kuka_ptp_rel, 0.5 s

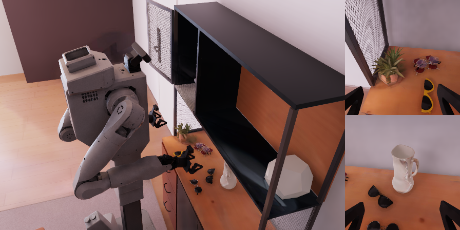R joints 44 -3 -3 133 -4 -20 1, 366 -238 303, 93 2 -36, 2 -100 0, 89. L joints -45 3 4 -132 4 19 0, 357 251 293, 93 2 -37, 2 -100 -1, 89. Torso joints -65. Base. Head 0 58. Camera -303 -1357 1521, 34 75 -56, 91 -42 0

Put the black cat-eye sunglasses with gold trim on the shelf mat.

R: GRIP(89.1)
SET_base({forward 3.4, left -23.7, turn_left 0.00})
